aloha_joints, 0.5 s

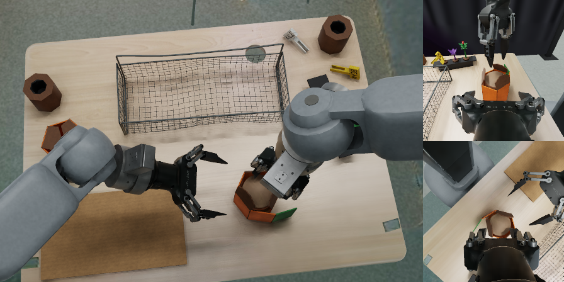R joints 18 51 -86 114 3 -27 -54, 322 -86 143, -2 14 -99, 71 70 9, 56. L joints 45 -46 25 -91 -17 4 54, 336 -10 105, -11 -81 -57, -99 14 0, 102. Camera 100 46 1077, 33 -4 -94, -11 -99 0
[0.779, -0.800, 0.434, -1.581, -0.297, 0.072, 0.941, 1.00, 0.316, 0.897, -1.506, 1.989, 0.060, -0.463, -0.936, 0.55]

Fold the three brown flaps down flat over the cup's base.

[0.779, -0.800, 0.434, -1.581, -0.297, 0.072, 0.940, 1.00, 0.203, 0.698, -1.404, 2.007, 0.265, -0.529, -0.803, 0.26]
